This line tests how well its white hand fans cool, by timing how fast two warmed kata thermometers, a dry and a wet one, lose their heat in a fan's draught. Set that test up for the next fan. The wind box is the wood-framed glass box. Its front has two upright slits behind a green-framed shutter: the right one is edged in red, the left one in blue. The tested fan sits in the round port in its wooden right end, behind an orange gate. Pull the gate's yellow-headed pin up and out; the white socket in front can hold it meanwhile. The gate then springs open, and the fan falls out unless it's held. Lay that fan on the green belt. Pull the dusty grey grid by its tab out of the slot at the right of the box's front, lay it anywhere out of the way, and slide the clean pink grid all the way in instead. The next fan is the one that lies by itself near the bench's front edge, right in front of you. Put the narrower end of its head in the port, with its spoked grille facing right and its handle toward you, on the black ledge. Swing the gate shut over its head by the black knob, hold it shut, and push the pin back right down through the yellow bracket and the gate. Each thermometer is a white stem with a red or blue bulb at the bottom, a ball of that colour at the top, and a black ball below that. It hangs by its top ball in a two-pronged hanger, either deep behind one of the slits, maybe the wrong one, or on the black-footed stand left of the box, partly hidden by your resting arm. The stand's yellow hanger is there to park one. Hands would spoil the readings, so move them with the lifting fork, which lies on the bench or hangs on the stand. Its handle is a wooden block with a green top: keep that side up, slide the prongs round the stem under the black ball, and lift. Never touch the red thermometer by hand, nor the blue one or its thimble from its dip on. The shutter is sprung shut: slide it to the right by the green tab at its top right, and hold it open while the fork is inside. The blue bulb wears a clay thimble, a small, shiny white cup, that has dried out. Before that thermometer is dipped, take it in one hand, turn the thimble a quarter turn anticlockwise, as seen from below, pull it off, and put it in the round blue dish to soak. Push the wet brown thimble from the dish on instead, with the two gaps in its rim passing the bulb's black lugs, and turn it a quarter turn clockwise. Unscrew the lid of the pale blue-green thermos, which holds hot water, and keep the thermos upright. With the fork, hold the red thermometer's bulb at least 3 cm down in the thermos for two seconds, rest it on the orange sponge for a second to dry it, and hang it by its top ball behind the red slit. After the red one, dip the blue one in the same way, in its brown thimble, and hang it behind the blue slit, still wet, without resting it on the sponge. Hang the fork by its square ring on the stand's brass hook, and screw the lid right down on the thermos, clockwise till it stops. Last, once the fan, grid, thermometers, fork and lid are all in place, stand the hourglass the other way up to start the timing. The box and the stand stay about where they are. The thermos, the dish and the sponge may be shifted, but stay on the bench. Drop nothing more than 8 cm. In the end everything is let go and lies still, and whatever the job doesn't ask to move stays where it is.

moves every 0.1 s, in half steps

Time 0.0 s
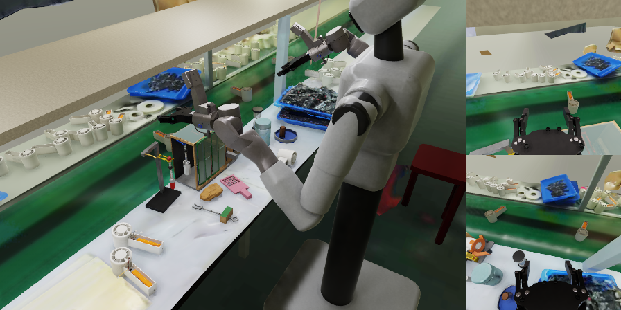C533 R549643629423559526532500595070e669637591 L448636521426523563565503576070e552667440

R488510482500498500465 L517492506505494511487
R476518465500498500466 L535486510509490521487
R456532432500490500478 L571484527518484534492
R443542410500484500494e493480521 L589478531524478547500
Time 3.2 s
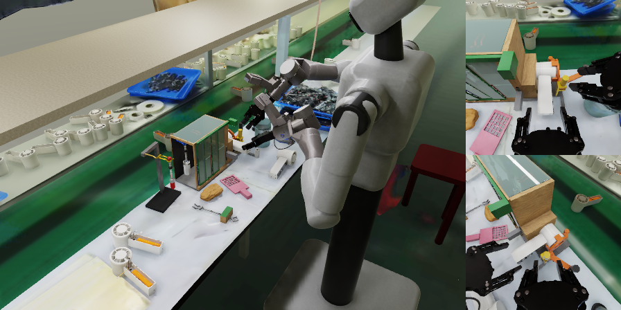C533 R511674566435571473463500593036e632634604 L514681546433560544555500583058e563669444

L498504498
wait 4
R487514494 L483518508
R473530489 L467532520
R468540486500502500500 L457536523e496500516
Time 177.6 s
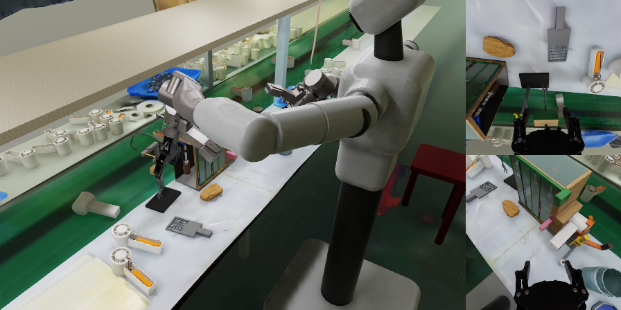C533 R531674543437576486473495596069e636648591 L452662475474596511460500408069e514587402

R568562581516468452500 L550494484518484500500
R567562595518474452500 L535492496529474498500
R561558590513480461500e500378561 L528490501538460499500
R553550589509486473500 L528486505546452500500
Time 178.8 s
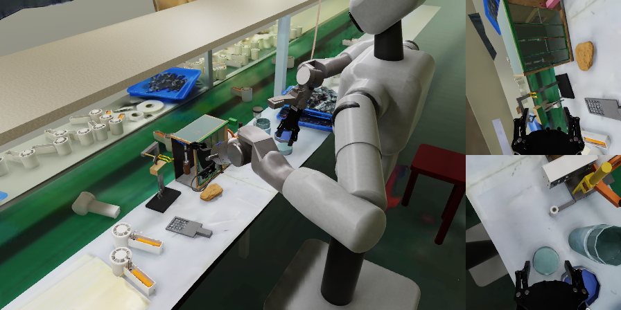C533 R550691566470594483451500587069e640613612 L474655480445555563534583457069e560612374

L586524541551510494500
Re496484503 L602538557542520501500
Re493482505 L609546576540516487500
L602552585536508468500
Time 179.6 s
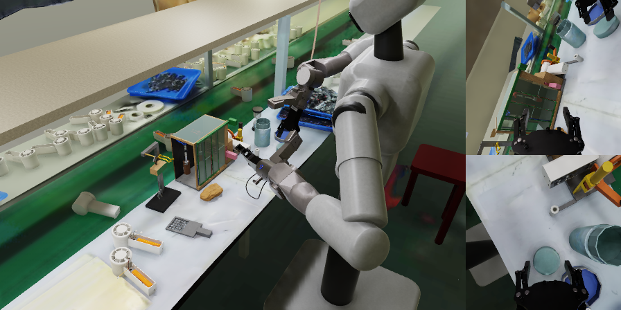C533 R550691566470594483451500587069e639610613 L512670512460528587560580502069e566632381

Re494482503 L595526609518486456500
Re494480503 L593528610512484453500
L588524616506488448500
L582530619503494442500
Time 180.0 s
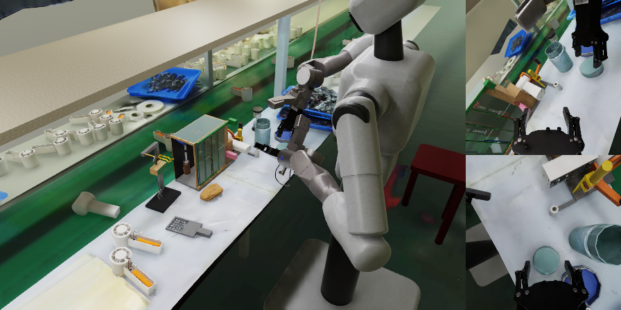C533 R550691566470594483451500587069e639608613 L530678533463539584584553513069e577653399

L553526628523502444500
L530530635541506449500
L495544620542508455500
Re494484503 L476544612541512459500
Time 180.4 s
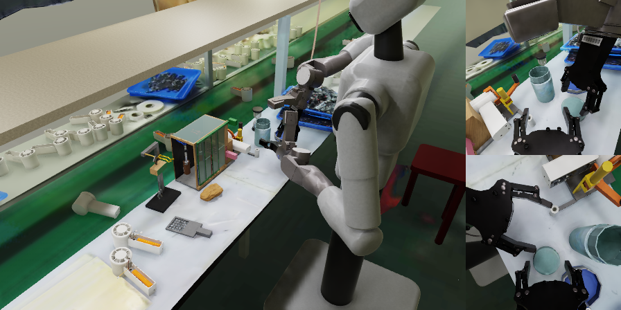C533 R550692566470594483451500587069e638608613 L536685559481525595598514515069e581665420

Re494482503 L466534582530508471500
R500498504 L470524561521506480500
L486510534511504489500
L491504511e483502508
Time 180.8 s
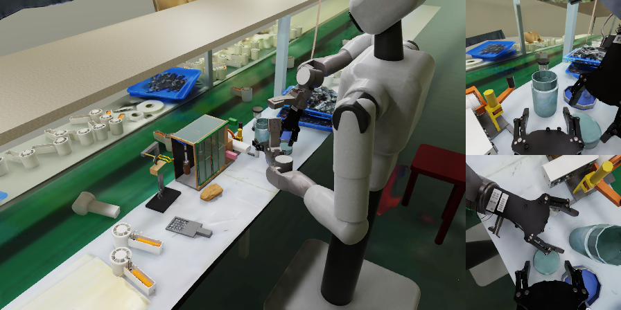C533 R550691566470594483451500587069e638606613 L531690569487515598599500513069e577669432

L500496504e486500496
L502496502
L502496502
L502496502
L502496502
L502496502
L502496502
L502496502
L500496502
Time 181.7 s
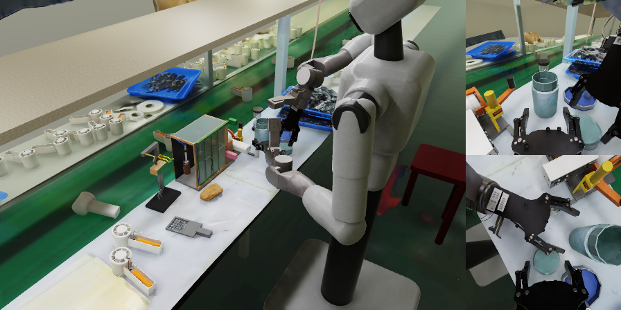C533 R550691566470594483451500587069e638606613 L531689569487514598599500513069e575669431

hold
hold
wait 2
R500516500
R498530500
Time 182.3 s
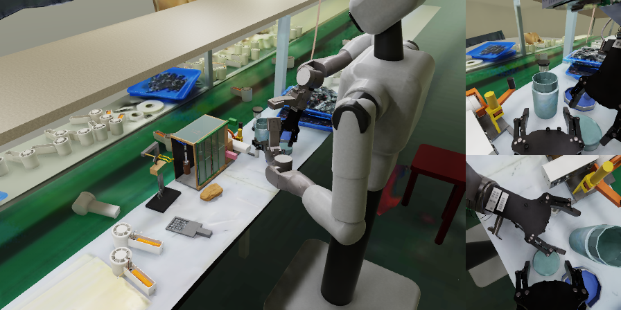C533 R550693566469594483451500587069e637606613 L531689569487514598599500513069e575669431

R502540500
R502538500
R502536500
R502534500
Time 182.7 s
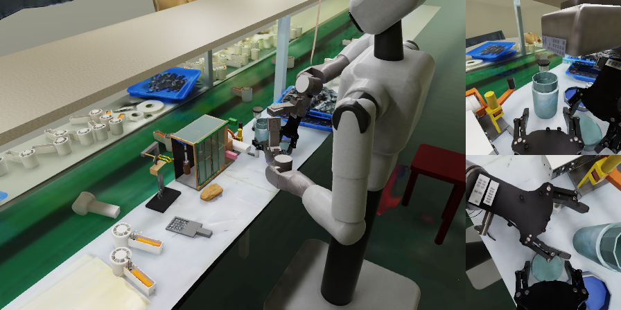C533 R550699566469594483451500587069e636608613 L531689569487514598599500513069e575669431

R502522500500500498460
R502510500500500498460
R500502500500500500460
R500502500500500500460
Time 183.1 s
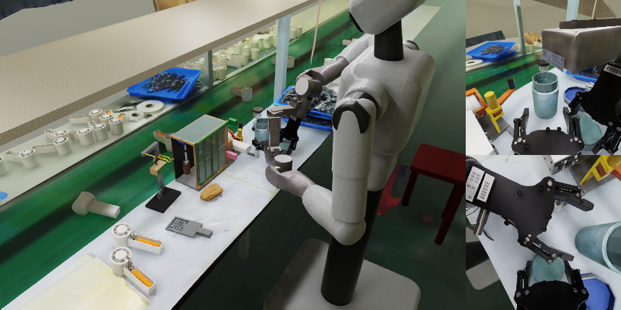C533 R550702566470594483451500587063e635609613 L531689569487514598599500513069e575669431

R500502500500500500460
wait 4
R500482500
R502462502
R514450514507492491490
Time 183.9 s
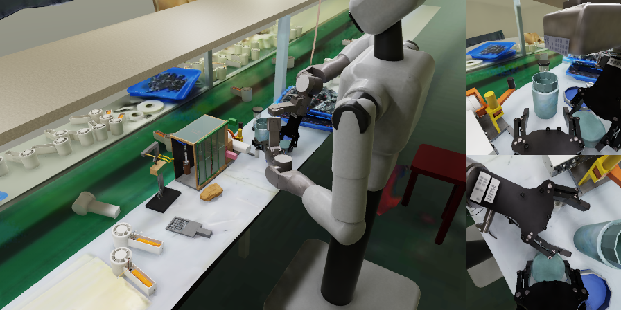C533 R552698567473595484450501587063e636607613 L531689569487514598599500513069e575669431

R527452524512484483490
R522452531514474486490
R522454533512470485490
R502426532504462497490
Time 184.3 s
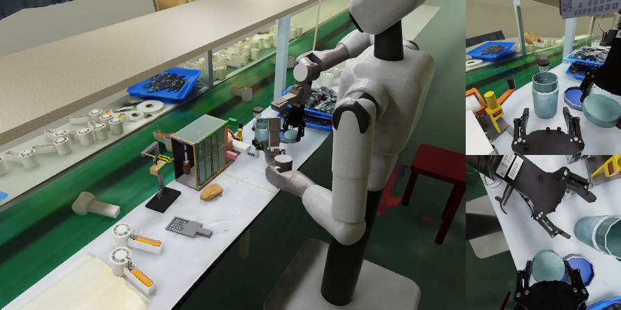C533 R558688571487598485433502574063e635598614 L531689569487514598599500513069e575669431

R482400532497456506490
R455400537495452509490
R435412532493448511490
R414444530493442509490
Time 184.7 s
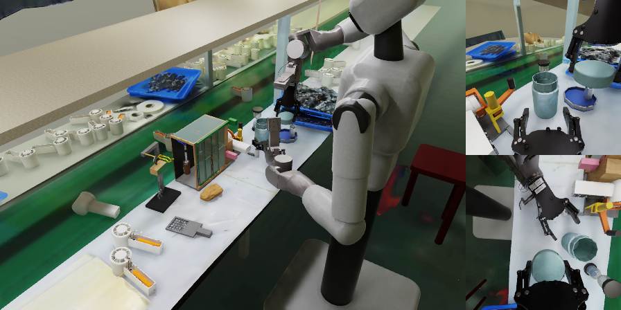C533 R551672575489596475412502548063e634588613 L531689569487514598599500513069e575669431

R398472530491438507490
R404494522494446503490
R415504518496454501490
R446522509496470501490e421498474
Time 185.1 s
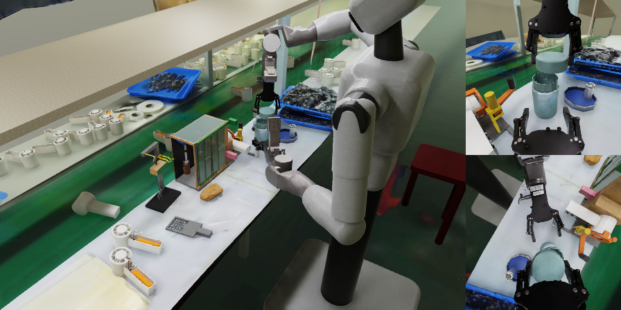C533 R532669579498594466400500505063e612586610 L531689569487514598599500513069e575669431

R467536506498488502490e450498482
R491524507
R496506501
hold
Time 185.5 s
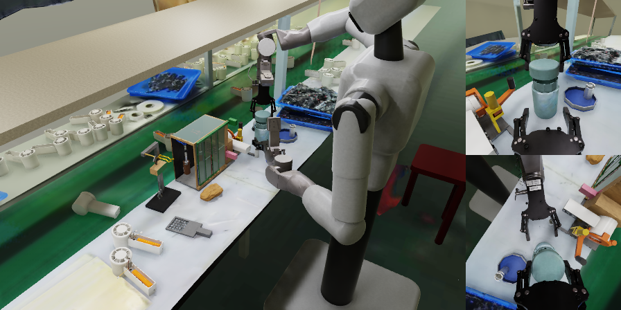C533 R529672580499594466400499502063e607586608 L531689569487514598599500513069e575669432

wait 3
R502508496 L497502522
R505516493 L495504542
R505522495 L494504552
R504522499e489492493 L492506551
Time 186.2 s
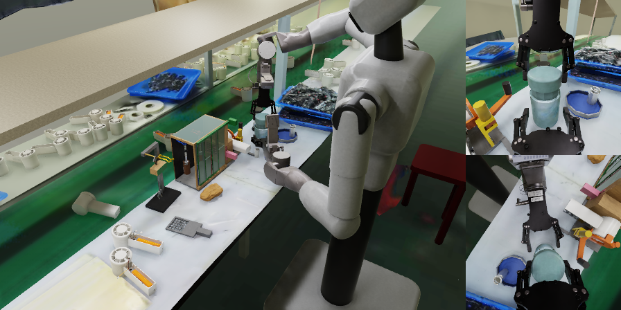C533 R530676579499594465400499502063e606586608 L530690577488514598599500512069e573669438

R502520500e487488492 L492506547e463502536
R500514502 L494506546e458500531
R500514502 L499504526500500502460
R500514502 L499502510502500502460
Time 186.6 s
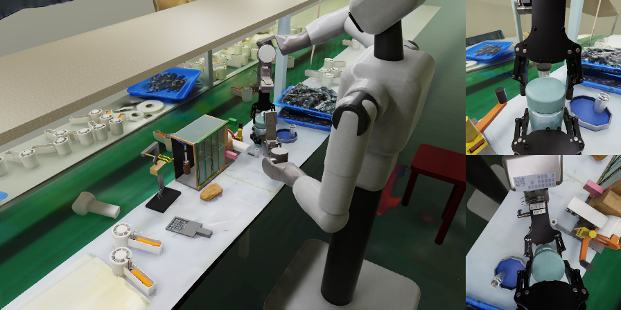C533 R530678579499594465400499502063e605585607 L529691584487514598599500513065e567670443

R500508502 L500498502502500500460
R500504500e493494495 L500500502500500500460e488500499
Re493492495 L500500502500500500460e490500497
hold
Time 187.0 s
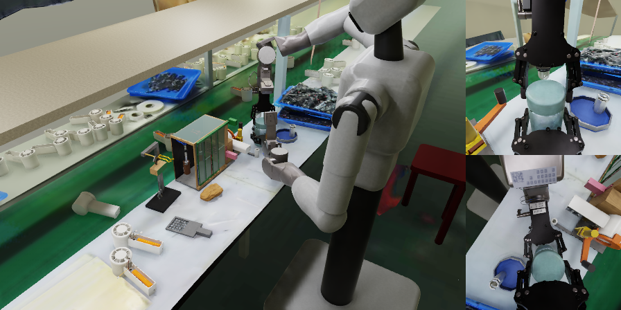C533 R530680580499594465400500502063e604585606 L529691584488514598599500512065e566669443

hold
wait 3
R500498500500506498490
R500498500500512498490
R500500500500522500490
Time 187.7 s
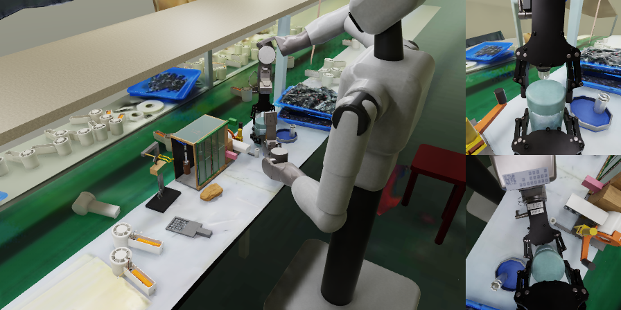C533 R530680580497594466400500509063e605584607 L529691584488514598599500513065e566669443

R500500500500532502490
R500500500500534500490
R502498498500534500490
R502498498500534500490
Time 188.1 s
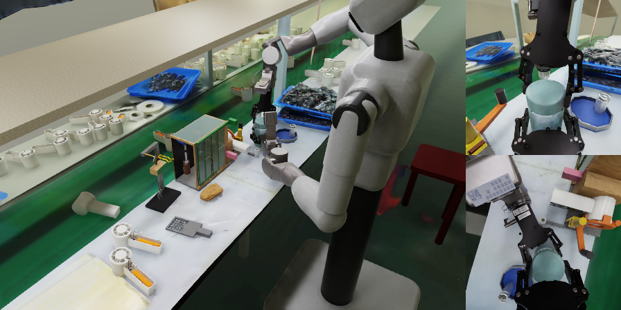C533 R529680580490594468405500531063e609584608 L529691584487514598599500513065e566669443

R502498498498534500490
R502500498498534500490
R502500498500534500490
R502500498500534500490
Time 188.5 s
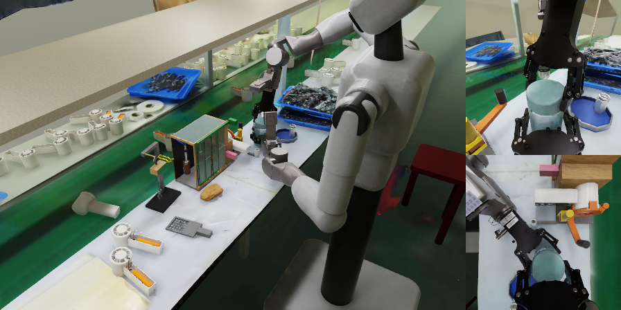C533 R529680580480594472418500557063e615585610 L529691584487514598599500513065e566669443

R502498498500532500490e527522511
R502498498500532500490e527526511
R500500496498534502490
R500500496498534502490
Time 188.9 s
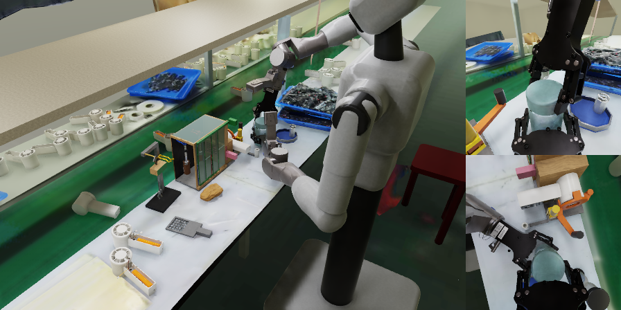C533 R529680580474594478435499576063e619589612 L529691584488514598599500512065e566669443

R500500496498534500490
R500500496498534500490
R500500496500534500490
R502500496500534500490
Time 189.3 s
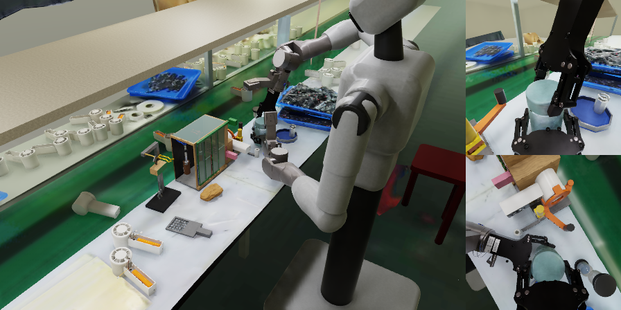C533 R529680581469594486457499590063e622594613 L529691584488514598599500512065e566669443

R500500496498532500490
R500500496498532500490
R500500496498534502490
R502500496498534502490
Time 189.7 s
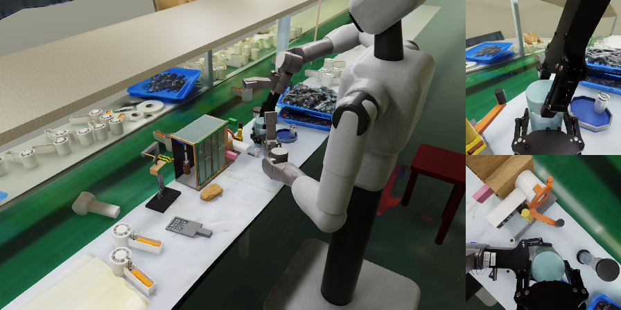C533 R529680581466594493478499598063e623598613 L529691584488514598599500512065e566669443

R502500496500532500490e492496499
R500500496500532500490e486490498
R500500496500532500490
R502500496498534500490
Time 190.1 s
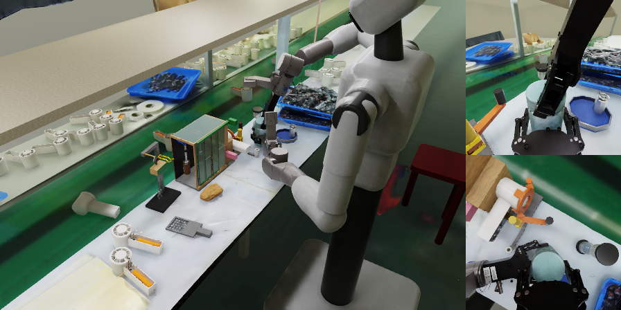C533 R529680581465594503507500600063e621598613 L529691584488514598599500512065e566669443

R500500496498534500490
R500500496500526500490
R500500496500518500490
R500500498498510500490
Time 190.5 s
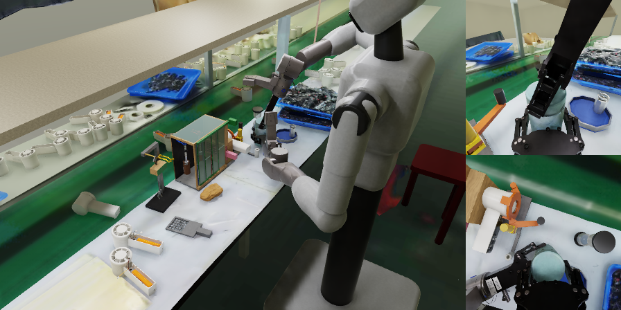C533 R529680581466594509524499597063e619598612 L529691584488514598599500512065e566669443

Re500512500
Re502512500
hold
hold
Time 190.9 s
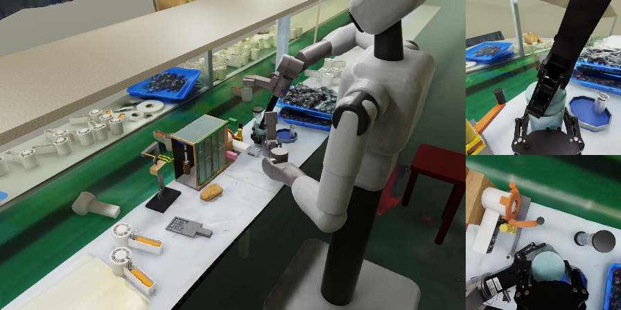C533 R529680581467594509525500597063e619599612 L529691584488514598599500512065e566669443

hold
R500500498500500500514 L498500500500500500504
R500500498500500500508
R500500498500500500507
